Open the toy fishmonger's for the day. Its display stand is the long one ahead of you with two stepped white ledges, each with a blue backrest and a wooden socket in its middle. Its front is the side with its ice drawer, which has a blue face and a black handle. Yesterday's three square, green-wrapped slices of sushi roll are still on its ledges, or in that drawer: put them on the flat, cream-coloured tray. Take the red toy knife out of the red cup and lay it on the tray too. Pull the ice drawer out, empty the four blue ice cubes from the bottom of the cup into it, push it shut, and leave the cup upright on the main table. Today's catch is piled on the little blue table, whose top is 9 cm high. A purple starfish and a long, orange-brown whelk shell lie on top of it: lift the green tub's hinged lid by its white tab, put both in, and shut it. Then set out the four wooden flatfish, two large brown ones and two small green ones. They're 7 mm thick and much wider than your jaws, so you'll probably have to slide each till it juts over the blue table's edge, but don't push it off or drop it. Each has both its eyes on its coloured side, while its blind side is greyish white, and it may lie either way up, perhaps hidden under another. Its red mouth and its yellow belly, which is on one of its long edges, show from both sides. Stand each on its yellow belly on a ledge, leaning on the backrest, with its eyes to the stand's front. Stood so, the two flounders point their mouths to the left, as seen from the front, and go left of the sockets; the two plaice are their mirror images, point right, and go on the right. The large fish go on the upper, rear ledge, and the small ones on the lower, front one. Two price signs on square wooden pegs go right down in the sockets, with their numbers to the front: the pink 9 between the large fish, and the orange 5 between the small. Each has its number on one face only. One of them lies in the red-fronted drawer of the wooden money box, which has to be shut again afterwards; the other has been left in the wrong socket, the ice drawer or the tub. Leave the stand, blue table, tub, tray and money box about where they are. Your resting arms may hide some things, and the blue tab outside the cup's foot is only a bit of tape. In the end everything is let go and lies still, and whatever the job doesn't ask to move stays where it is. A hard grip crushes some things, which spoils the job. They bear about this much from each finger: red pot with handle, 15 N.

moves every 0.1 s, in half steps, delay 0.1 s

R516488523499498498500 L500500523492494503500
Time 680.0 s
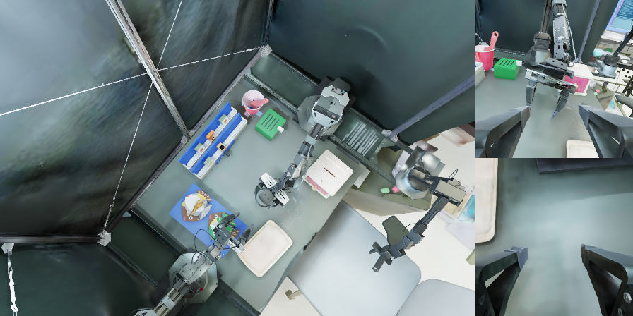C577 R524862284447578466564510424061 L508823262568522570427519565062

R532476544500496497500 L499498544485488504500
R539458556 L498492562481482505500
R528462542497496500500 L501486550488486504500
R530466545 L501486550487486503500
R535464551499496498500 L499488554485486504500
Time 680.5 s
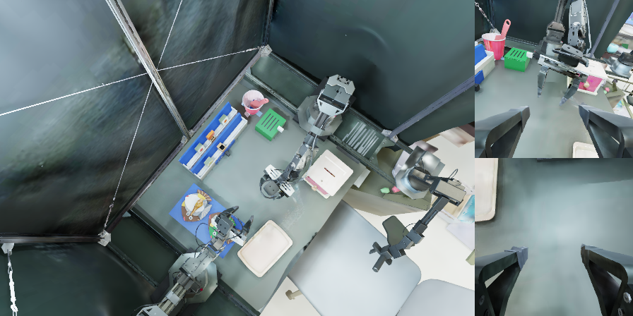C577 R530858293450579465566509425061 L507825270561533572420523556062

R540458560499494498500 L494488563482482504500
R527470540 L496486547490488503500
R528472542498498497500 L495488545490488503500
R534470550499496496500 L494490551487486503500
R540462560 L490490561484482502500
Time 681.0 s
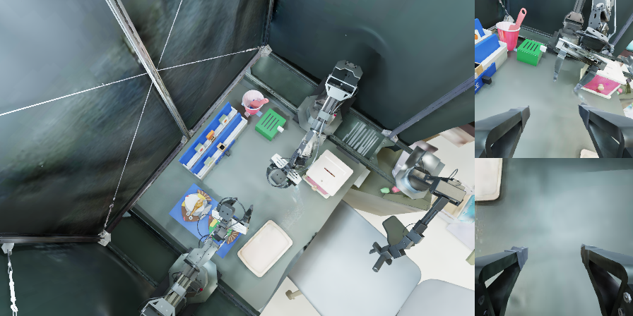C577 R538852303452580463569507428061 L506825279551545573414526544062

R541460562499498496500 L485490562481480502500
R544464562499496496500 L484490561481478502500
R544466562499496496500 L485492558481478502500
R544466562499496496500 L482492558482480504500
R545468564502496496500 L481492556484480502500
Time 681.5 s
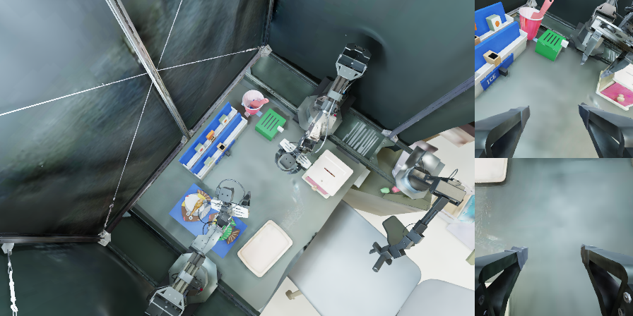C577 R547843317456581461571505430061 L502827291538558572408529525062

R544468562502496496500 L479492555483480501500
R544466559501494494500 L480490552484480500500
R545468561502494493500 L480490549483480498500
R544468559501496494500 L480492546483480498500
R543466558501496494500 L479494547483478498500
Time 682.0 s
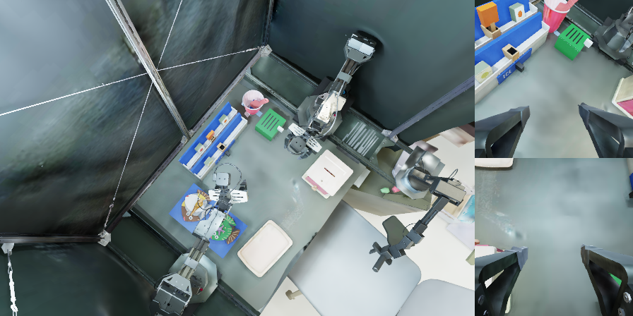C577 R557835331459582459574503433061 L497829301527570566405530506062

R542460556499494496500 L479494545483478498500
R542458556499494496500 L478494543484480500500
R526470533 L484486531492486499500
R526468533500496497500 L482488529492486499500
R532462541500494497500 L482490532488484497500
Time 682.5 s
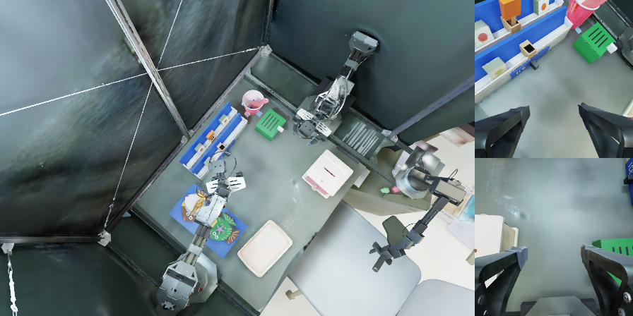C577 R565828343463582457576500435061 L493832308517579559405529489062

R538456551500494497500 L476492537486480498500
R525466531 L482486529493486498500
R511478514 L478490530488482497500
R504486502497496502500 L470494539482476496500
R502488499 L458500543475470497500
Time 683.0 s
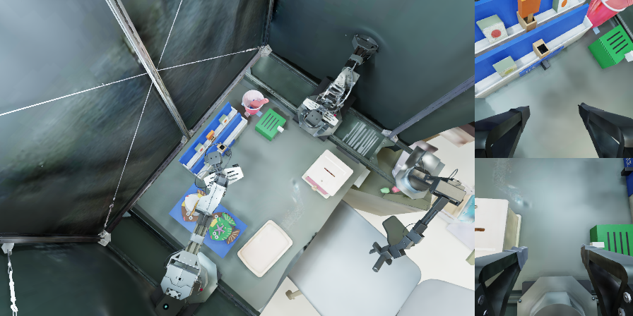C577 R571823351465583456578499437061 L488834313511586549408527473062

R500492497 L455500543475468497500
R498494494 L456500537475468497500
R498496494 L456500535475470497500
R498496494 L455500530475470497500
R498496494 L454500529475468497500
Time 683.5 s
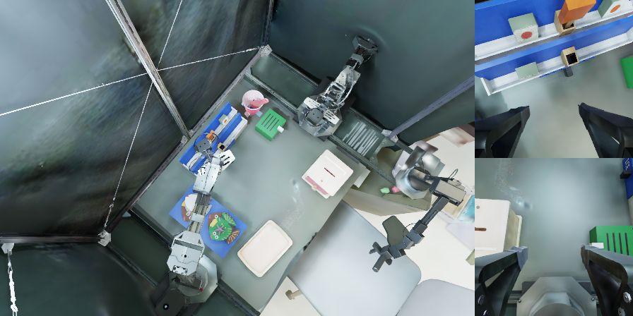C577 R571822351464582455578499437061 L479839320502596529418518446062

R498496494 L450500524475468497500
R498496494 L455498520475470497500
R498496494 L468492515486480498500
R498496494 L473488511489484499500
R498496494 L477486510490484497500
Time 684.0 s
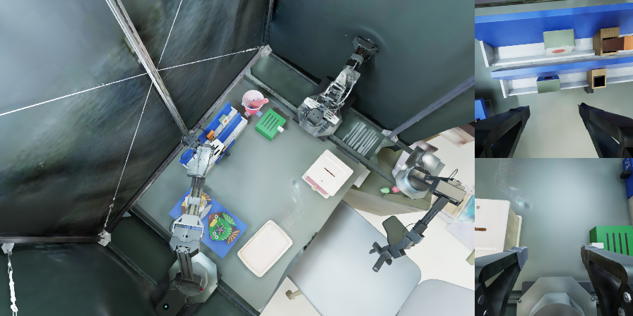C577 R571822351464582455578499437061 L470844324500600509431506428062

R498496494 L476486509490484497500
R498496494 L476482509493486498500
R498494494 L483478508497490500500
R496496495 L492484506
R498496494 L499488506
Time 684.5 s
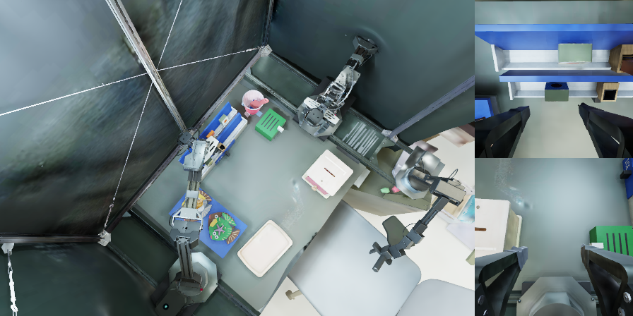C577 R571822351464582455578500437061 L466846324500600499438499422062

R498496494 L501490507503500500500
R498496494 L502496503
R498496494 L502490503
R498496494 L502480506
R498496494 L502478503
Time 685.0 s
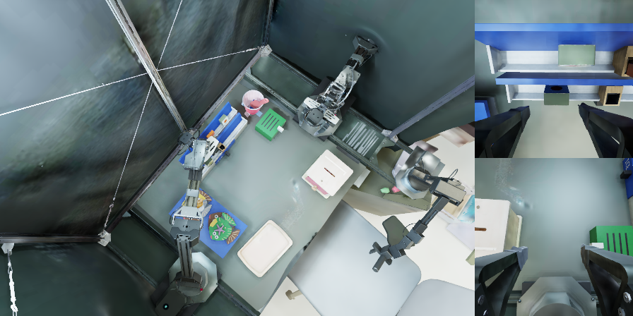C577 R571822351464582455578499437061 L466849325500600497438498421062

R498496494 L502480503
R498496494 L501476504
R498496494 L500478503
R498496494 L501476504
R498496494 L501476504
R498496494 L502476503
R498496494 L502476503
R498494494 L502478503
R498496494 L501476504
R496496495 L501476504
R498496494 L501476504
R498496494 L501476504
R498496494 L501476504
R498496494 L501476504
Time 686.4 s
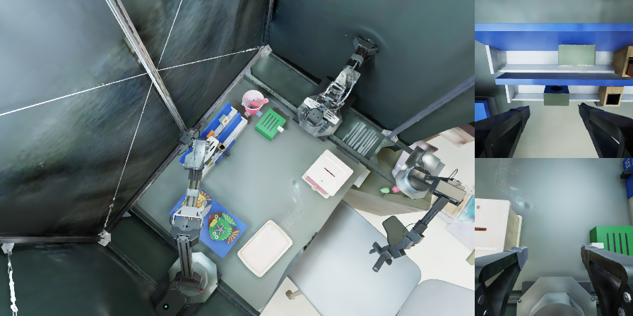C577 R571822351464582455578499437061 L466849325500600497438498421062

R498496494 L501478504
R498496494 L501476504
R498496494 L502476503
R498496494 L501476504
R498496494 L502476503
R498496494 L501476504
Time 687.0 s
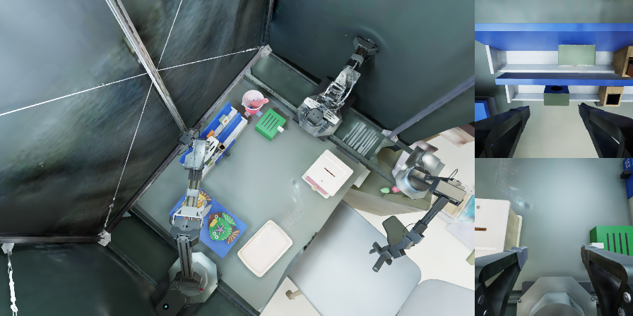C577 R571822351464582455578499437061 L466849325500600497438498421062

R498496494 L501474504
R498496494 L502478503
R496496495 L502476503
R498496494 L504486505
R498496494 L505496506
R496496495 L505508503503502500500
R498496494 L502518499
R498496494 L500518497
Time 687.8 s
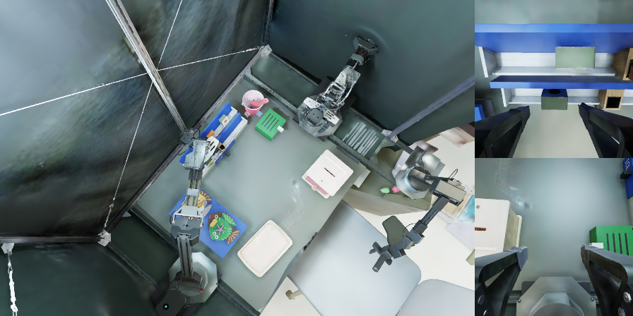C577 R571822351464582455578500437061 L466852325500600498438498421062

R498496494 L500506497
R498494494 L503500500
R498496494 L503500500
R498496494 L503500500
R498496494 L503502500
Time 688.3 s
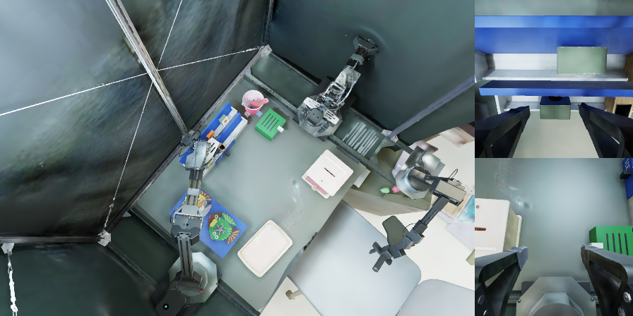C577 R571822351464582455578500437061 L466857325500600497438498421062

R498496494 L503500500
R498496494 L503498500
R498496494 L500490503
R498496494 L501488504
R498496494 L498486504
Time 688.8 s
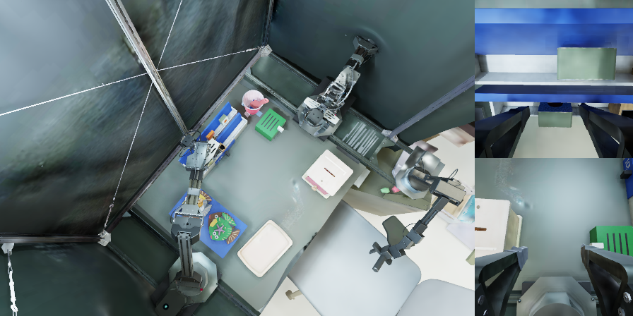C577 R571822351464582455578499437061 L466859325500600497438498421062

R498496494 L501480504
R498496494 L501478504506500501467
R498496494 L502478506506500501467
R498496494 L501478504506500501480
R499498496 L501478504506500501491
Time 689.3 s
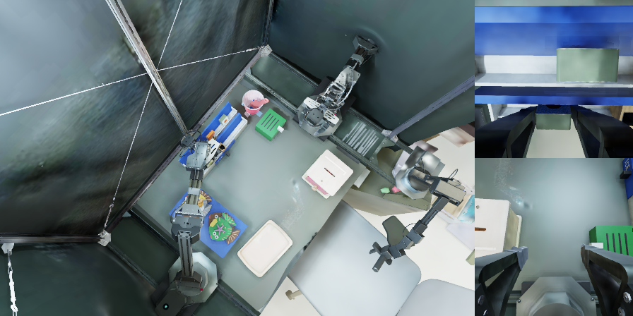C577 R571822351464582455578500437061 L466860325500600497438498421038

R498496494 L501480502506500501491
R498496494 L501478502506500501491
R498496494 L501478502
R498496494 L500478503
R499498496 L501480502
R498494494 L501480502
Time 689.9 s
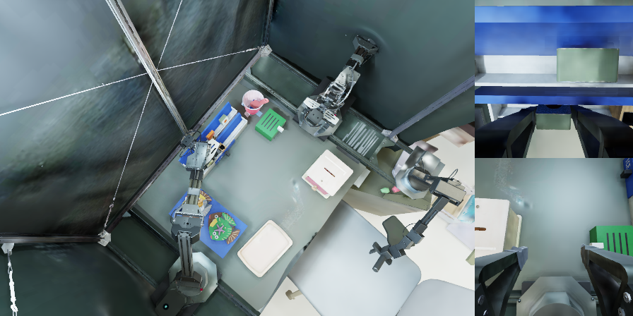C577 R571822351464582455578500437061 L466860325500600497438498421038

R499496496 L501480502
R500496497 L500478503
R499496498 L501478504
R499496498 L501478504
R499496498 L501478504
L501480502
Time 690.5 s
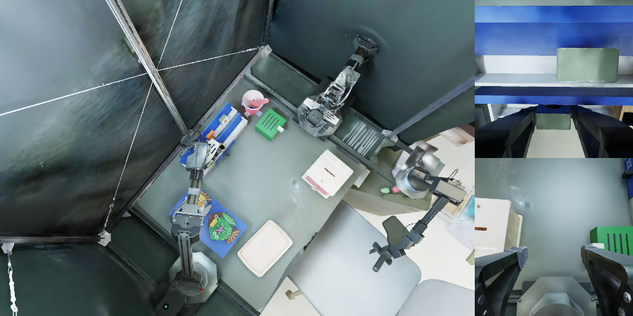C577 R571822351465582455578499438061 L466860325500600497438498421038

R500496497 L501478504
R499496498 L501480502
R499496498 L500480503
R500496497 L500478503
R500496497 L500480503
L501480502
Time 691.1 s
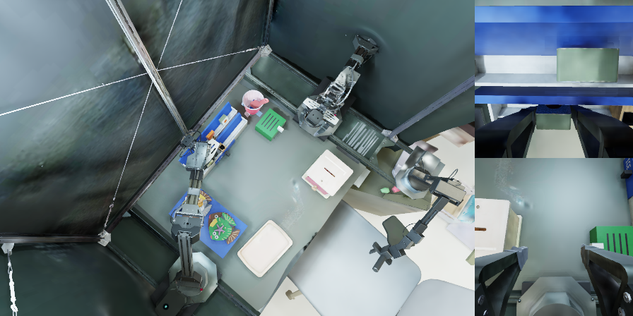C577 R571822351465582455578500437061 L466860325500600497438498421038

L501480502
L501478504
L500480503
L500480503
L500478503
L501480502
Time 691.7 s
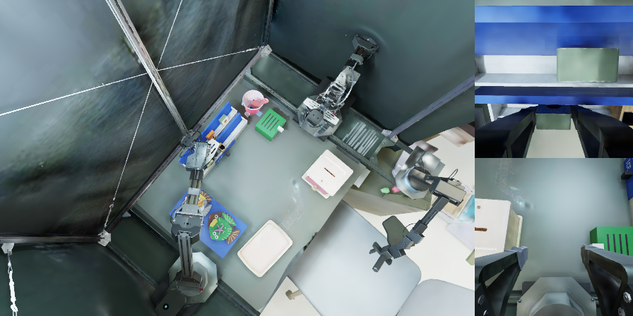C577 R571822350465582455578500438061 L466860325500600497438498421038

L500480503
L500480503
L502478503
L501436507507500499490
L500392510508500501490
L504366505510500500490
L508368497509500498490
L517370476507498499490
L528366458507496499490
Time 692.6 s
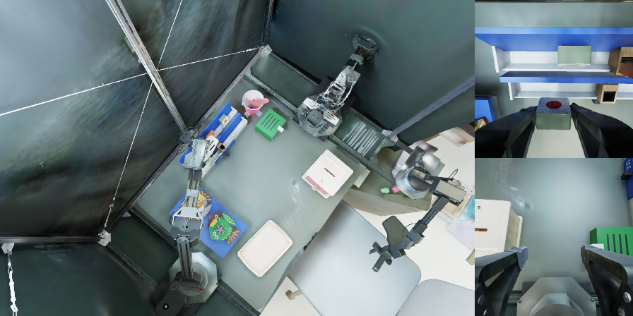C577 R571822350465582455578500438061 L466846325499600498439498421038

L537386440504496499490
L539414433504498499490
L536438426500496500490
L524460450
L525468447502496499490
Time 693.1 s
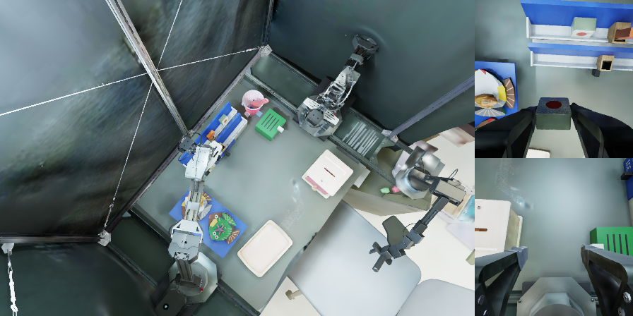C577 R571822350465582455578500438061 L472827312499600499443499418038

L530472438502494499490
L537466425502494499490
L542474421502496499490
L540482418502494499490
L540484418502494499490
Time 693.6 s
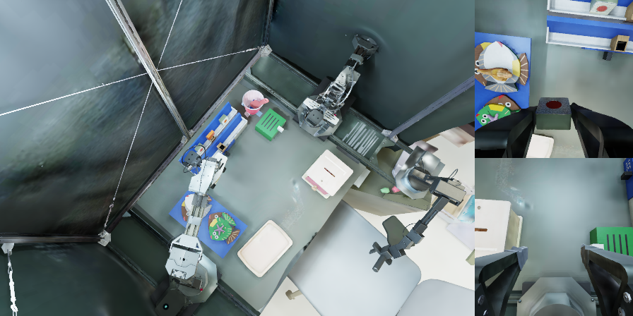C577 R571822350465582455578500438061 L478823299499600498447498415038

L527490443
L528494445502496499490
L530500435500494500490
L536498423500494500490
L529498444
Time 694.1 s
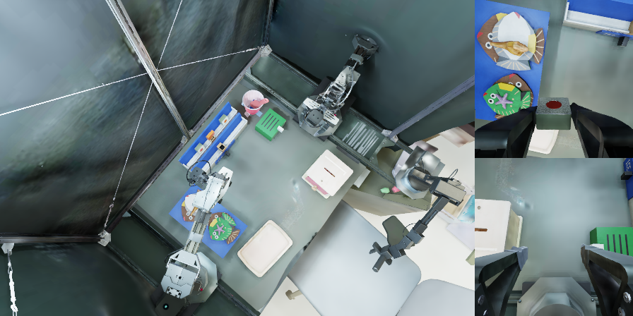C577 R571822350465582455578500438061 L484822285500600499453499412038

L528504445500498500490
L527510438498494501490
L536510423500494500490
L528508445
L526512446500498500490
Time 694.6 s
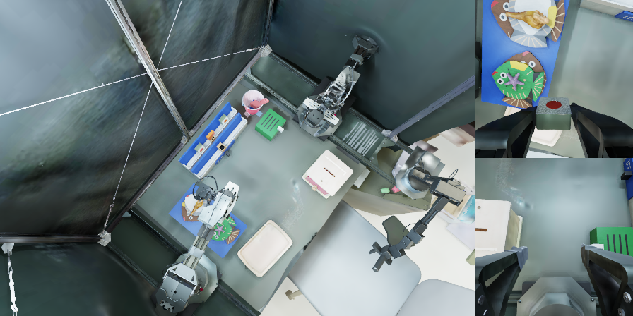C577 R571822350465582455578500438061 L490823271500600499457499410037

L527516438498494501490
L532520424498494501490
L524514446
L522518447498498501490
L526526439498494501490
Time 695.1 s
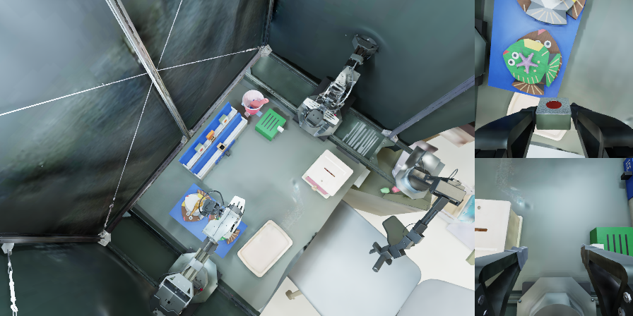C577 R571822350465582455578500438061 L496826259500600499461499408037

L534530427498496501490
L525524445
L522528447497498502490
L524536443497494502490
L530542431498494501490
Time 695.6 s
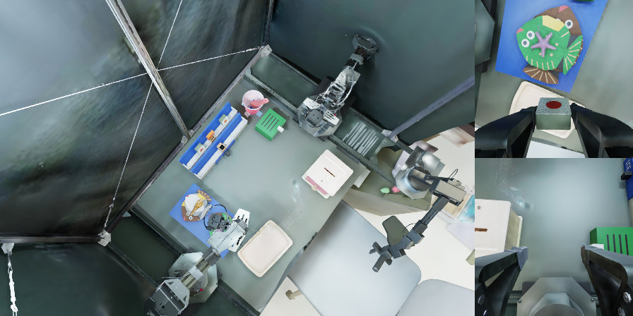C577 R571822350465582455578500438061 L501831248499600499466499406037

L522528447
L518536452498500504490
L519548450497496505490
L524560440497496505490
L518550452
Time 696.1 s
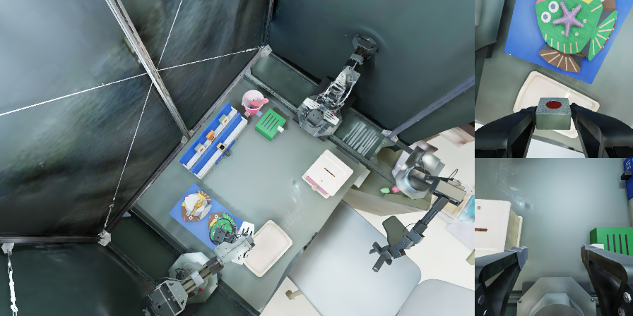C577 R571822350465582455578500438061 L506839236499600499470499405037

L513556459497500505490
L512568460497498505490
L515578455497496505490
L510560464497498505490
L505562473
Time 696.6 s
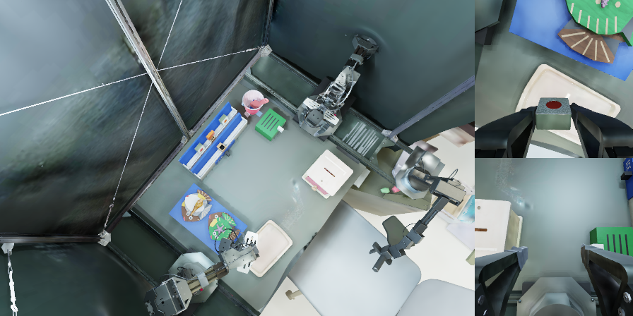C577 R571822350465582455578500438061 L510851228499600499473499404037

L500566480
L500568480
L499558483
L497548487
L495540491
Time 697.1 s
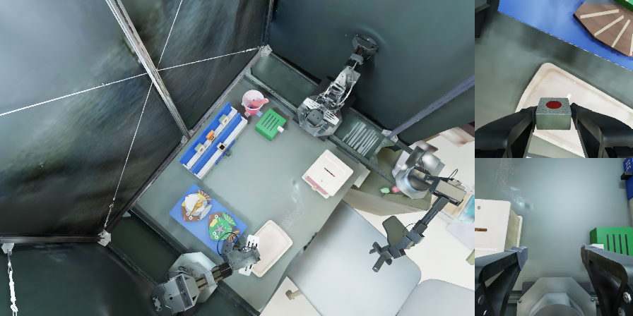C577 R571822350465582455578500438061 L512862225499600499473499404037

L493536491
L493532491
L493528491
L493528491
L493526491
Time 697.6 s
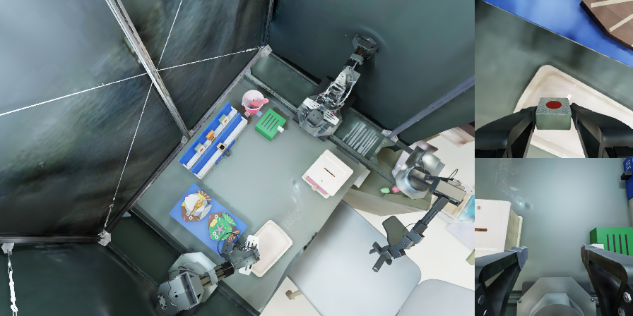C577 R571822350465582455578500438061 L512868225499600499473499404037

L493522491
L492516493500500503490
L493510495502498499490
L492510496
L493504495
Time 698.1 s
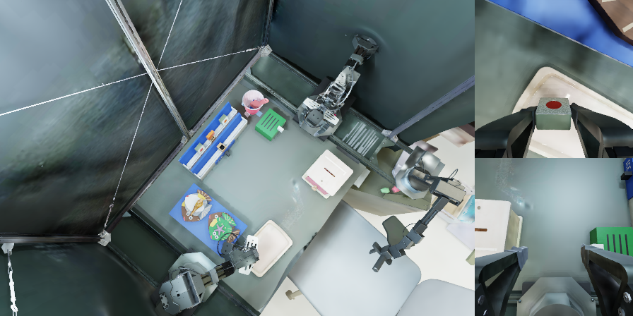C577 R571822350465582455578500438061 L512870225500600500474500403037

L492504493
L493504495
L493506495
L494506492
L493506495
L495506494
L493506495
L492506493
L493506495
L493504495
L495506494
L493506495
L492506493
L495506494
L495504494
L493504495
L492506493
L495506494
L495504494
L493504495
L493506495
L495504494
L495504494
L493510491
L490514490
L490518487
L489522486497502505490
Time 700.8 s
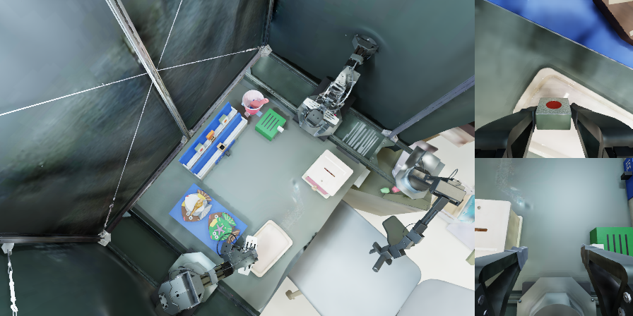C577 R571822350465582455578500438061 L511871225501600500474500403037

L489524486498502507490
L487520487498502507490
L489520489497502505490
L491522492497502505490
L491522492497502505490
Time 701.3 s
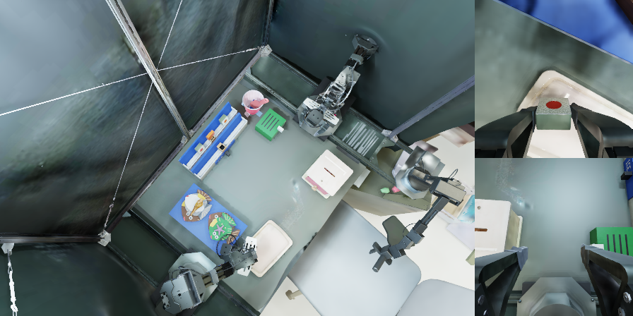C577 R571822350465582455578500438061 L511873224501600500474500403037

L489524493497502505490
L487526493497500505490
L500500500500500500490
L500500500
L496502498
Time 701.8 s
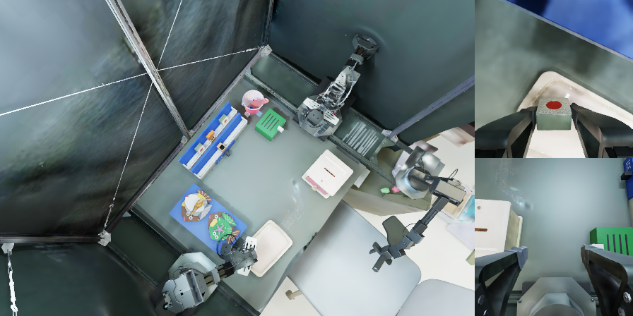C577 R571822350465582455578500438061 L511875224501600500473501404037

L496504498
L495504497
L495504497
L495504497498500504514
L492504496
